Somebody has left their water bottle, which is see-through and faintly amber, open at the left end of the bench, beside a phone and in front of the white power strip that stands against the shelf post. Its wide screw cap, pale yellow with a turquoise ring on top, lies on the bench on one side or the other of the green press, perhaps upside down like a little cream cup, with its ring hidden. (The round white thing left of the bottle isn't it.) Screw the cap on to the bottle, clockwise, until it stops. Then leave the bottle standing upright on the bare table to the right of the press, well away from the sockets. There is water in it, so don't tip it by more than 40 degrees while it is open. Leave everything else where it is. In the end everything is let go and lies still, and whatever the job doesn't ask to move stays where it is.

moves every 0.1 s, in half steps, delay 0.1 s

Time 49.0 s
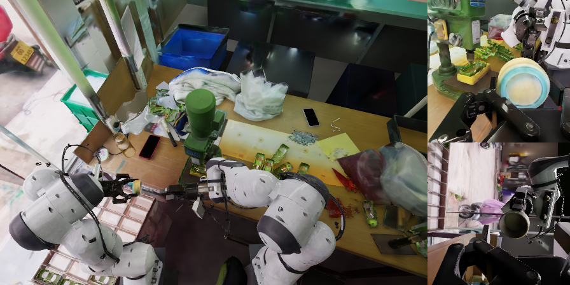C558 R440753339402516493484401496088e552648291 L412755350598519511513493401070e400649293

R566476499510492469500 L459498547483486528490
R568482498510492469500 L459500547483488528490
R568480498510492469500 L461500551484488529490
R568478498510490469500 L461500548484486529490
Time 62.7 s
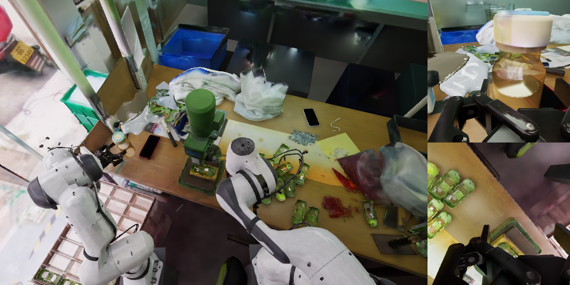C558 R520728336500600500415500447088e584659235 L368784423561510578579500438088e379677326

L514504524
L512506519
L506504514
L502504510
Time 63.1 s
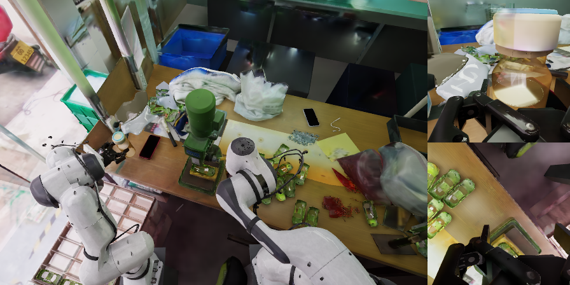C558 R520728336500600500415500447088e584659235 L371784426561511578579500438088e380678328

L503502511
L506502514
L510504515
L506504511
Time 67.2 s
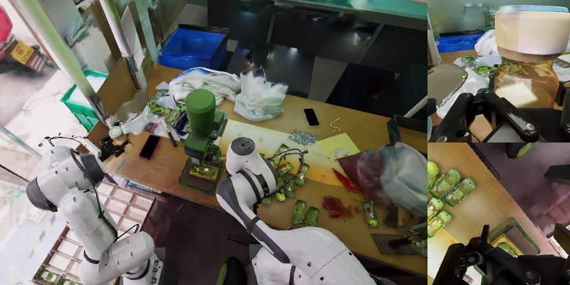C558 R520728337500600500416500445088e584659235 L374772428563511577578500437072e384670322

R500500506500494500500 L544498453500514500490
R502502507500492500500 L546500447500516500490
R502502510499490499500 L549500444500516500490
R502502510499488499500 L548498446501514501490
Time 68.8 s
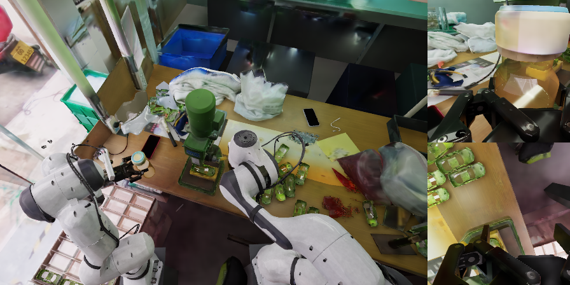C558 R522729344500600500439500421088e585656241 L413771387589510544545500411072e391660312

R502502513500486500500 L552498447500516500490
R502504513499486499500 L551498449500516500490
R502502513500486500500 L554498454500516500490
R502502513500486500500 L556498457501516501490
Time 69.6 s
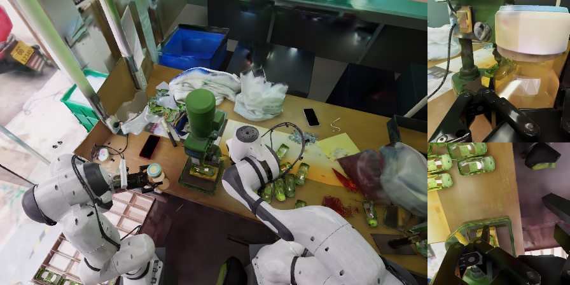C558 R524729348500600500457500410088e586654245 L436771369597510523524499403072e397656309

R502502513500486500500 L563498468500516503490
R502504513499486499500 L563498471500514500490
R501502514500486500500 L563500471500510500490
R502502513500486500500 L564500475
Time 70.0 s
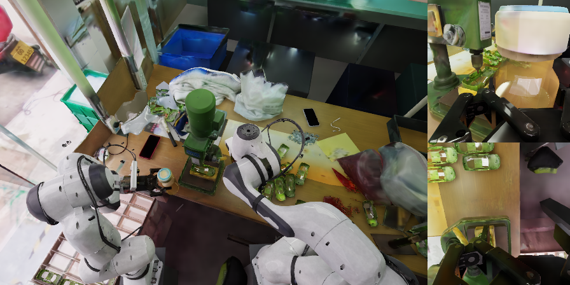C558 R525730350500600500466500406088e586654247 L449771363599510513513499401072e401655308

R503502511500486500500 L567500475501502501490
R503502511499486499500 L568498476
R501502514500486500500 L567502478501502501490
R501502514500486500500 L567502481
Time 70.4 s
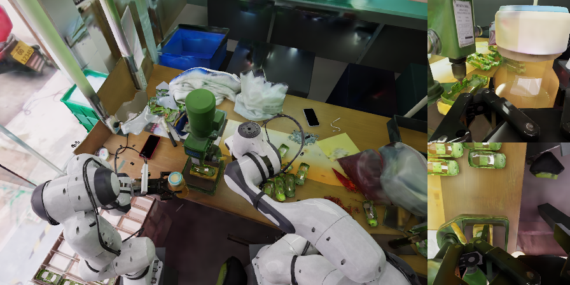C558 R526730352500600500476500403088e586653249 L462771358599510511511500401072e406653306

R502504513500486500500 L567500478499502501490
R502502513499486499500 L567500478500502500490
R501502514500486500500 L567500478
R502502513500488500500 L566500479501502501490
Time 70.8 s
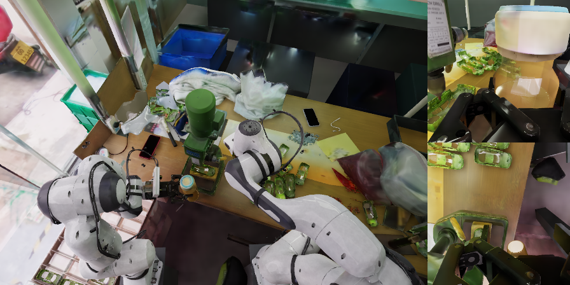C558 R526730355500600500487500401088e587652251 L478771353599509509509500400072e412652304

R503502511500488500500 L567500478
R503504511499486499500 L567498478
R501504514499486499500 L567502478500502500490
R501504514500486500500 L567502478
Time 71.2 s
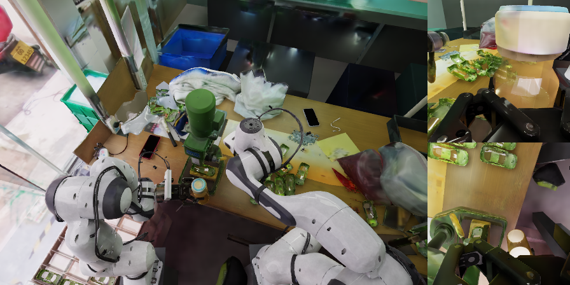C558 R527731357500600500496500400088e587652253 L490771349599510508508500400072e416651303

R500506511500486500500 L567502483
R502512507500486500500 L569502488
R500516506500486500500 L569502496501496501490
R500514508500486500500 L568502506501492501490
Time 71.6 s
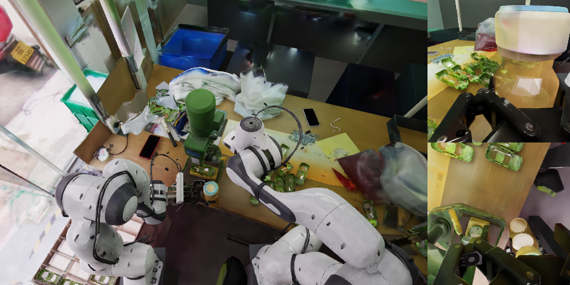C558 R528732358500600500506500400088e587651254 L503770346599510508508500400072e422651302

R500514508500488500500 L570504510500488500490
R499516507500488500500 L570504513500488500490
R499522504500488500500 L566504523501486501490
R500522503500488500500 L562504530500486503490
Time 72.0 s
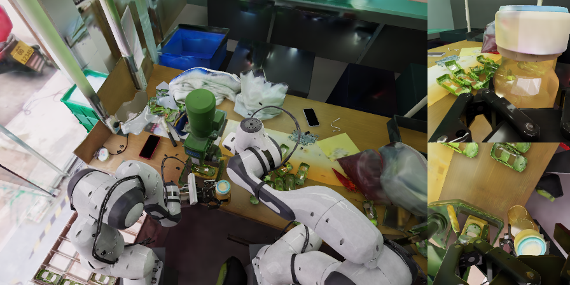C558 R528735359500600500515500401088e587651256 L517770349598510516516500401072e427652303

R500522503500488500500 L555504535499486501490
R497518503500490500500 L545504534500486500490
R497516503500494500500 L532504530501488501490
R497512503500496500500 L526504522501492501490
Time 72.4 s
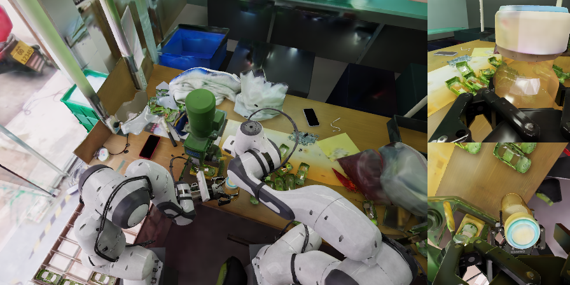C558 R528739360500600500523500403088e588651257 L527771356596510527527499404072e430654306

R499510501499496499500 L525502515501494501490
R499508501 L520502513
R499506501500498500500 L516504509499496501490
R500504503 L512502508
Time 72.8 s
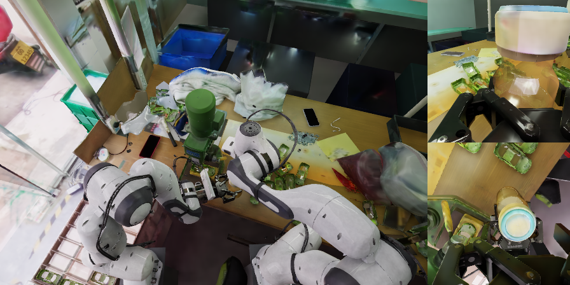C558 R528740360500600500525499403088e587650257 L531771360595510531531500405072e432655307

R499506501501496499500 L512502508501496501490
R499506501 L513502507
R497506500500496500500 L512502505500496500490
R499508501 L510502501
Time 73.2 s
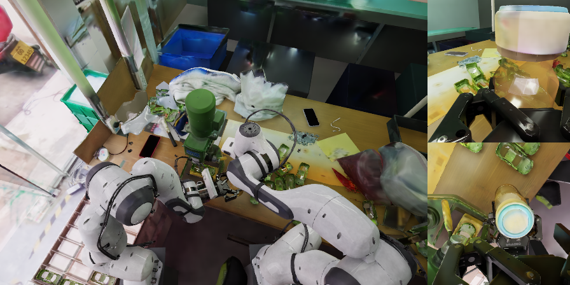C558 R528741360501600500527500404088e587650258 L533771362594510534534500406072e433656308

R499510501500496500500 L504502498
R497508500 L503502497
R497504500
hold
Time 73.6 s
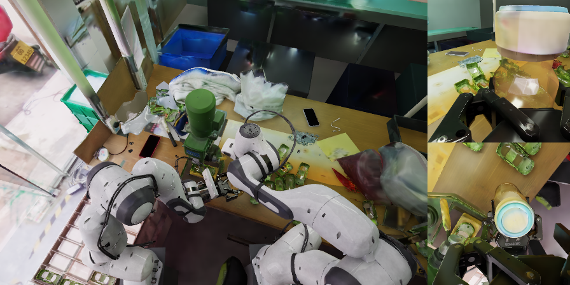C558 R528742360500600500529500404088e588650258 L533771362593510534535499406072e433656308

hold
hold
hold
hold
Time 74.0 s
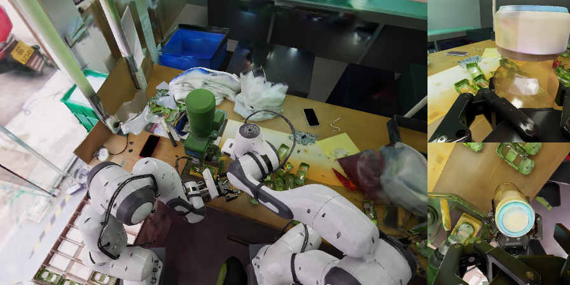C558 R528742360500600500529500404088e588650258 L533771362593510534534500406072e433656309

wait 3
R501510501 L500514500
R500518503 L500528500
R499540501 L500546500
R499552501 L499552501
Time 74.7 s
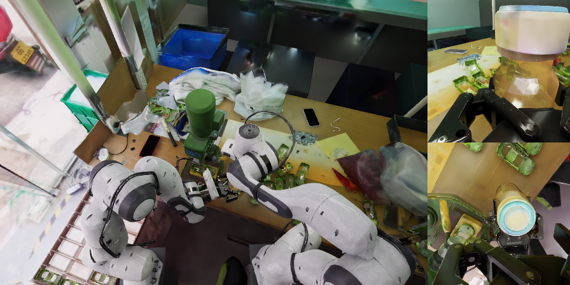C558 R528745360501600500529500404088e587650259 L534775362593511534534499406072e434658312

R499560501 L499544501
R499556504 L501532501
R499554504 L503518500
R500550503 L501514499
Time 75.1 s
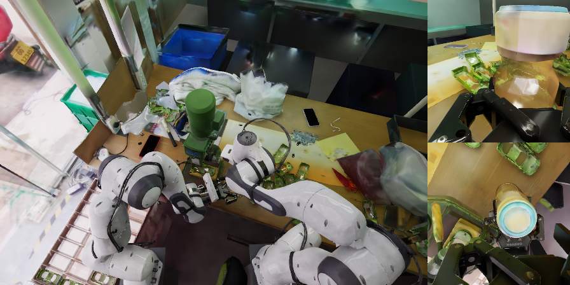C558 R527757360501600500529500404088e584648263 L534784362593510534534499406072e435664320

R500536500 L499508499
R500526500
R501522501
R501526501
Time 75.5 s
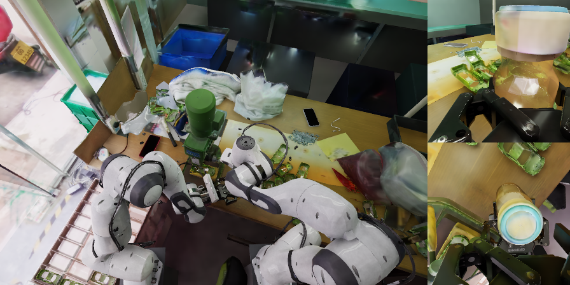C558 R527763361501600500529500404088e582647266 L534785362593510534534499406072e436665322

R501522501
R500516500
R501510499
R503512500
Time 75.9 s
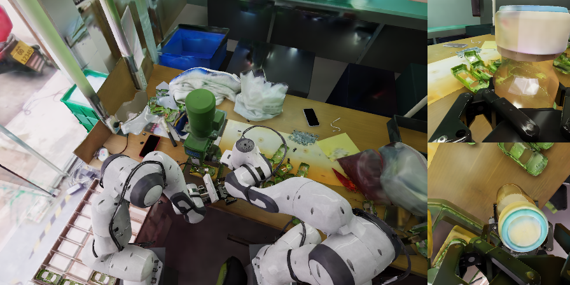C558 R527767361501600500529500404088e580647269 L534785362593510534534500406072e436665322

R501512501
R501516501 Le492502506
R500512500 Le490502507
R501504499500500500460
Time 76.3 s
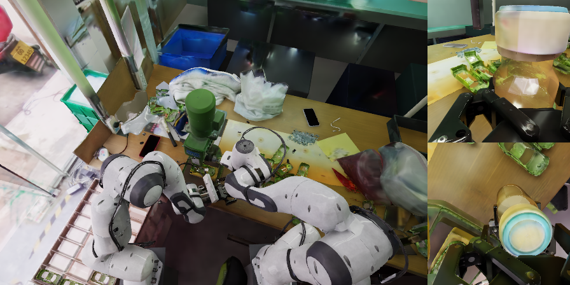C558 R527770361501600500529500404088e579647270 L533784362594510534534500406072e436665321

R501500499500500500460
R501498499500500500460
R501498499500500500460
R499498501501500501460
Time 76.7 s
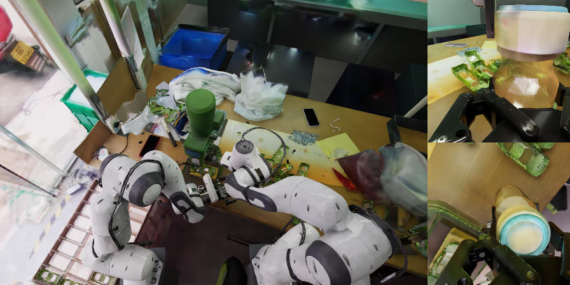C558 R527770360501600500529499404070e579646270 L533785362593510534535499406072e435666322

R500498500501500501460
R500500500500500500460
hold
hold
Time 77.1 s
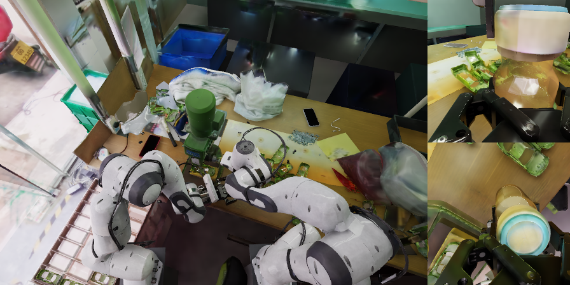C558 R528770360501600500529500404070e579647270 L533785362593510534534499406072e435666322

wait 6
R499500501500502500490
R499502501500504500490
R499506501500508500490
R499510501500510500490
R500510503501514501490
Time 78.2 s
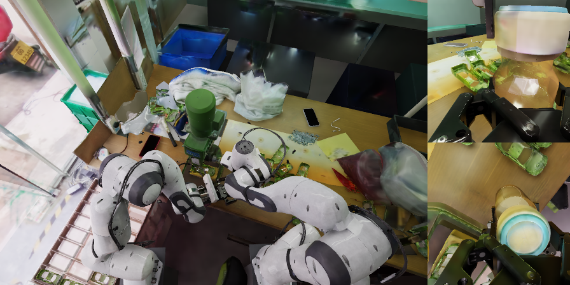C558 R527770360501600500525499403070e579646270 L533785362593510534534499406072e435666322

R500508503501518501490
R501508501501524501490
R500506500500530500490 L503498497
R500506500500542500490 L503498497
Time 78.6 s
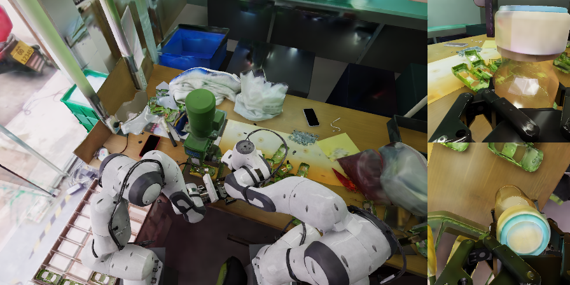C558 R527770360500600500510500401070e578646270 L533785362593510534535499406072e435666322

R500504500500550500490 L503498497
R500504503503550500490
R497506503503550500490
R497508503500552500490
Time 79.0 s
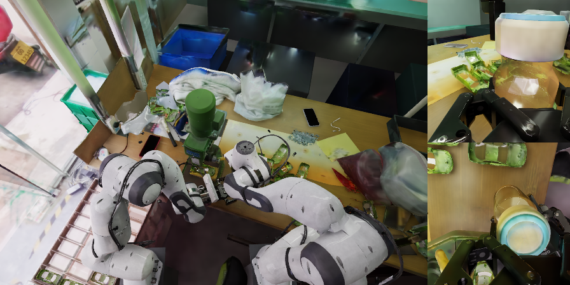C558 R528772360500600500475500403070e576646269 L533785362593510534534500406072e435666322

R497508503500552500490
R500510503500550500490
R500510503501550499490 L503498497
R501508501501552499490 L503498497
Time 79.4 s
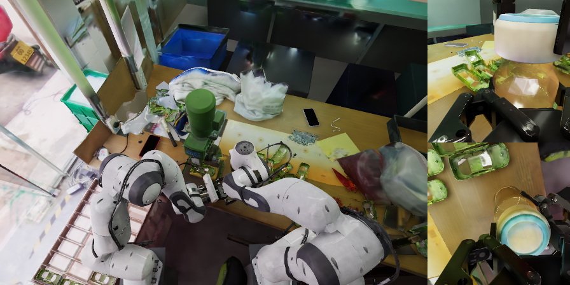C558 R527772360500600499437500423070e573646269 L533785363593510534535499406072e435666323

R501510501501552499490 L501498496
R501506501500552500490 L501498496
R501506501501558499490
R501510501500552500490 L501498496
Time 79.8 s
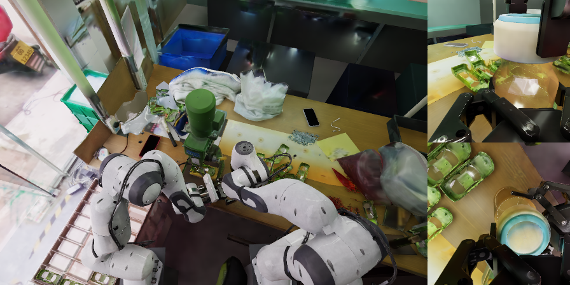C558 R527772360500600500415500448070e571646268 L533785363593510534535499406072e435666323

R501512501500552500490 L501498496
R501512501500550500490 L501498496
R501514501500574500490e485498505
R500512503501564499490
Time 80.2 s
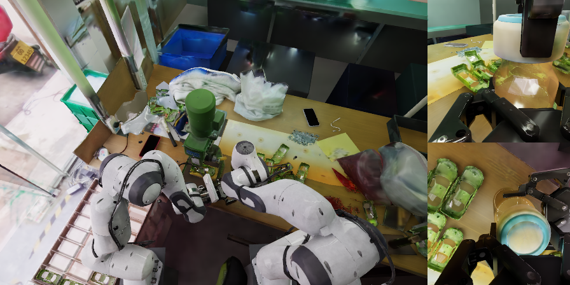C558 R527772360500600499404500471070e570646267 L534785362593510534534499406072e435666323

R500516503501598499490e479498505
R499520504503584497490e475498507
R500510503501560499490
R500516503501588501490e482500505
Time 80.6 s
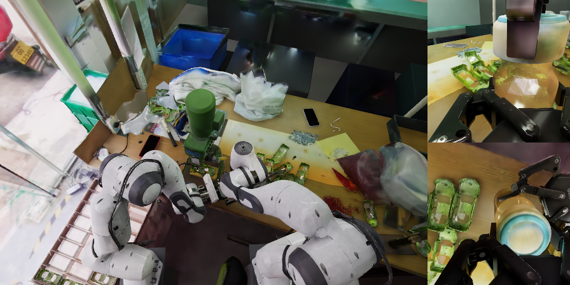C558 R528772360500600499401500515070e568646267 L534785362594510534534500406072e435666323

R500500500500500500490
R500500500500500500490
R499500501501506499490
hold
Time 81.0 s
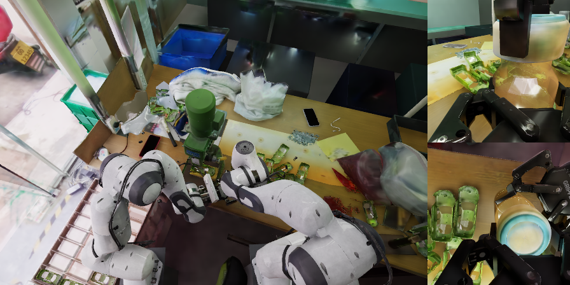C558 R528772360500600499401500517070e568646267 L534785362594510534534500406072e435666323

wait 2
R499496501
R499494501
R499494501500510500490
R500494500500520500490
R500494500500514500490
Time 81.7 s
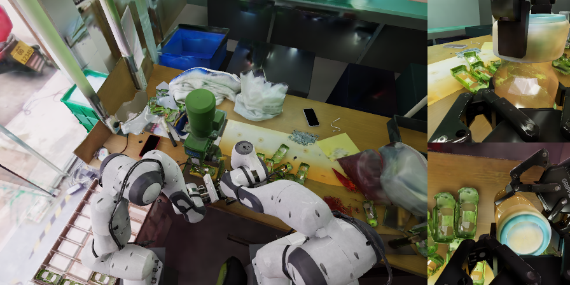C558 R528772360501600499403501524070e568646267 L534784362594509534534500406072e434666323

R500494500
R499494499
R499494499
R499496499
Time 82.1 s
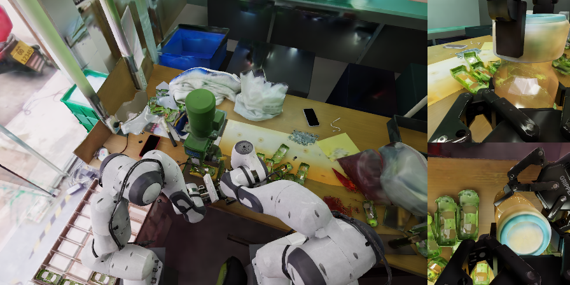C558 R528772360501600499403501526070e568646267 L534784362594509534534500406072e434666323

L496502499
L496504499
L496504499
L497506500
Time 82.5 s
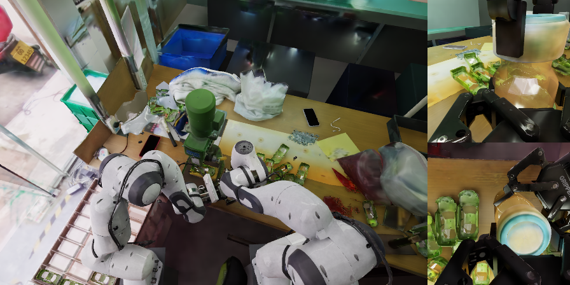C558 R528771360501600499403501526070e568646266 L534784362594509534534500406072e434666322

L497508500
R499500501500512500490 L497508500
R499504501500524500490 L497508500
R500508503500532500490 L497506500
R500500500500500500490 L497506503
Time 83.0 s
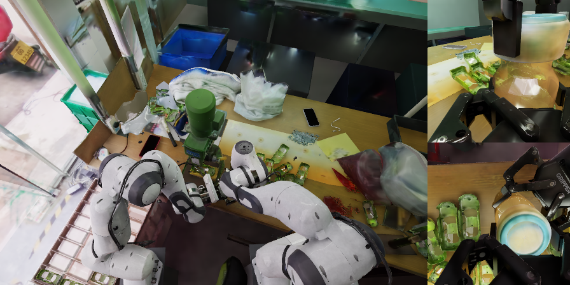C558 R527772360500600499408501539070e568646266 L534784362594509533534500406072e434666322

R500500500500500500490 L497504503
L497504500
L497506500
L499504501
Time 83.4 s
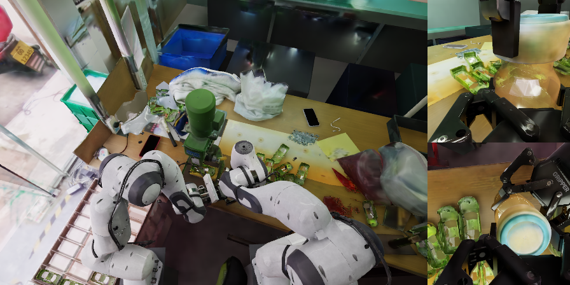C558 R527772360500600499408501538070e567646266 L534784362594509534534500406071e434666322

R500500500500508500490 L499504501
R500500500500514500490 L499504501
R500500500500512500490 L499504501
R501498501500506500490 L497502503
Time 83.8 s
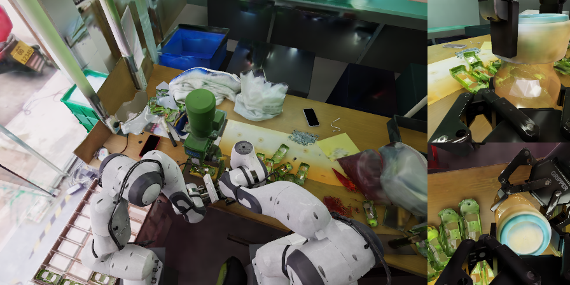C558 R527772359500600499409501542070e567646266 L534784362594510534534500406072e434666322

L497502503
L497502503
L497502503
L497502503
L499504501
L499504501
L497504500
R501502501 L497504500
R501506501 L497504500
R501506501500500500518 L497504500
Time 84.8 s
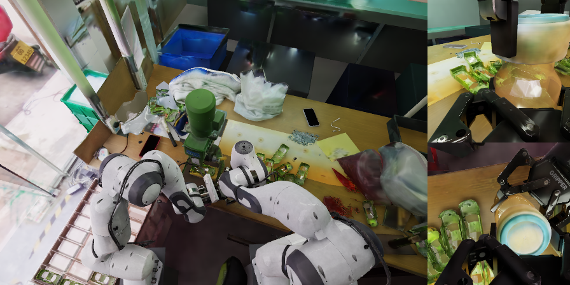C558 R527772359500600499410501544070e567646266 L534784362594510534534500406071e435666322

R501506501500500500518 L497504500
R501506501500500500518 L497502500
R503504500500500500518
R504508493499498499511
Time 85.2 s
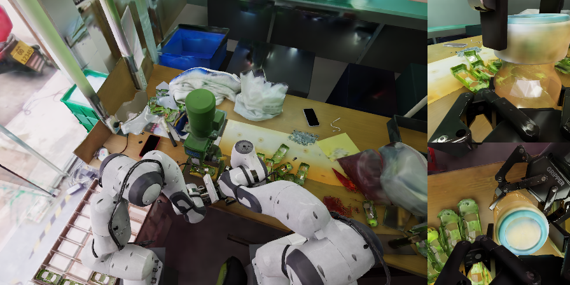C558 R527771360500600499411500545081e567646266 L534785362593510534534500406071e435666322

R503510494
R500504497
hold
hold
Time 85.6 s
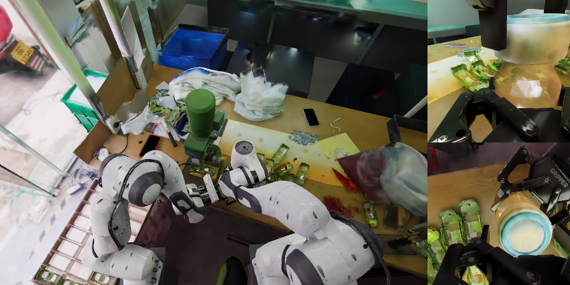C558 R527772360500600499410501545088e567646266 L534785362593510534534500406071e435666322

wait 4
R500494500 L500500503500500500517
R500486500 L500500503500500500517
R500464500 L500500503500500500517
R501446499 L501500499500500500510
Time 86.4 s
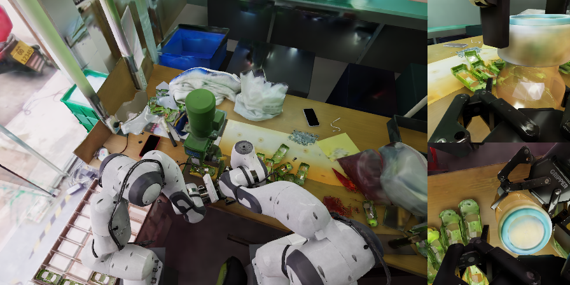C558 R527770360500600499410500544088e568646264 L533785362593510534534500406087e434666322

R506436497 L494500495
R508438494 L486498492
R511438494 L468494487
R514436494 L453492483
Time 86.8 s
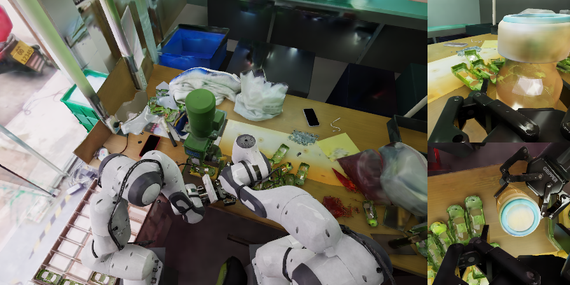C558 R528759359500600499411500545088e570648257 L532785361593510534534499406088e434665322

R518436492 L444490478
R521438492 L444486478
R518442492 L451474476
R515446492 L457466476
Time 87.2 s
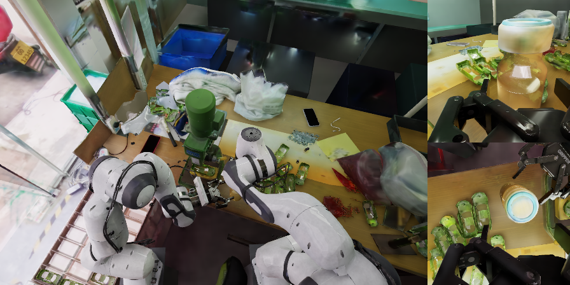C558 R531746358500600499411500545088e573650251 L521783357593510534534500406088e430661318

R510466495 L470468480
R507482498 L481476485
R504494498 L490484490
R504494498 L490486493
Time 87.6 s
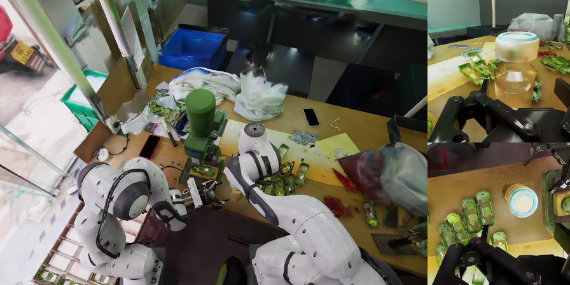C558 R532740358500600499411501545088e574651248 L515777354593510534534500406088e428655309

R504492498 L490486493
R504492498 L494490495
R503494497 L494490495
R503496497 L494490495
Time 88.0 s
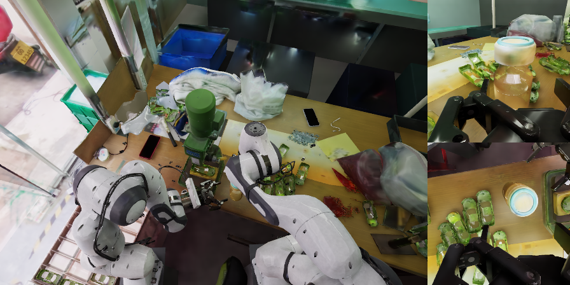C558 R533739358500600499411501545088e574651248 L514775353593510534534500406088e427654306

R503498497 L493488493
L497492494
hold
hold
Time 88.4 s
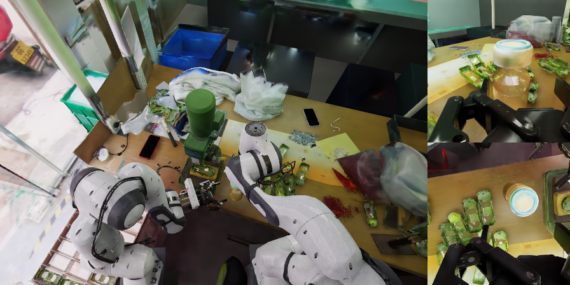C558 R533739358500600499410501545088e574651247 L513774352594510534534500406088e427652303

hold
hold
hold
hold
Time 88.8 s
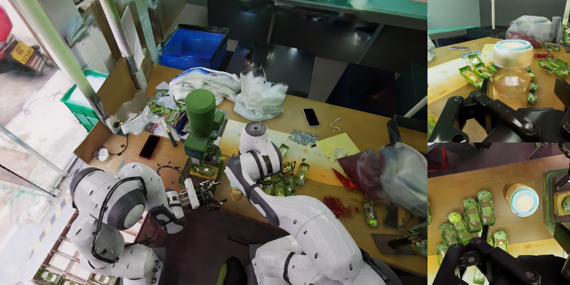C558 R533739358500600499410501545088e574651247 L513774352593510534534500406088e427652303

hold
hold
hold
hold
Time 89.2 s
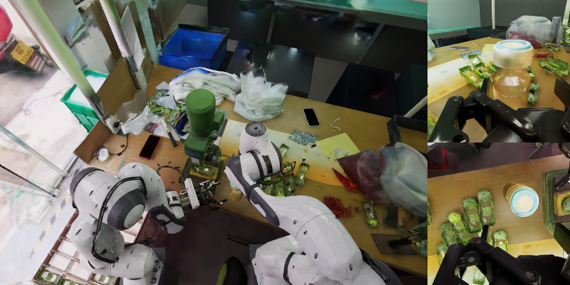C558 R533739358500600499410501545088e574651247 L513774352593510534534500406088e427652303

hold
hold
hold
hold
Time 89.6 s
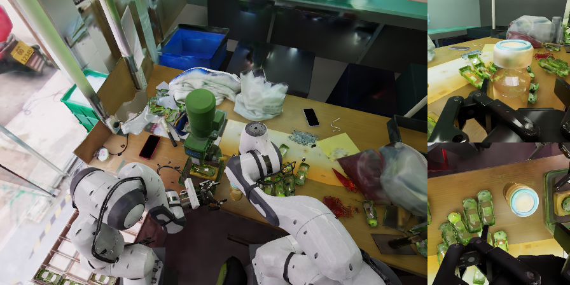C558 R533739357500600499410501545088e574651247 L513774352593510534534500406088e427652303

done
